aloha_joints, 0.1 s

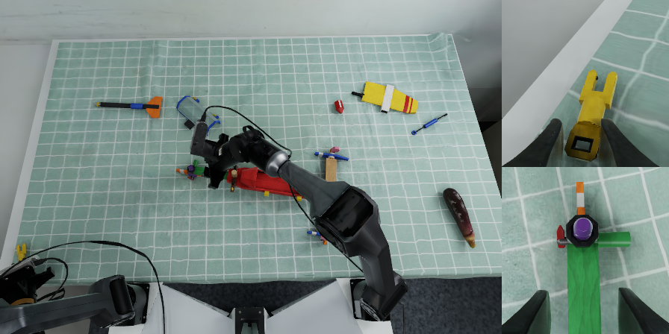R joints 44 122 -95 23 43 -49, 329 109 81, 9 49 -87, 98 -18 1, 37. L joints 113 113 -25 82 -61 1, 86 589 25, 72 49 -49, 48 -86 -15, 19. Camera 6 0 928, 36 -1 -93, -2 -100 0
[1.978, 1.974, -0.437, 1.432, -1.069, 0.019, 0.19, 0.770, 2.134, -1.665, 0.410, 0.754, -0.857, 0.36]

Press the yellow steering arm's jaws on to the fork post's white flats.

[1.980, 1.965, -0.441, 1.446, -1.070, 0.012, 0.06, 0.770, 2.134, -1.665, 0.410, 0.754, -0.857, 0.37]
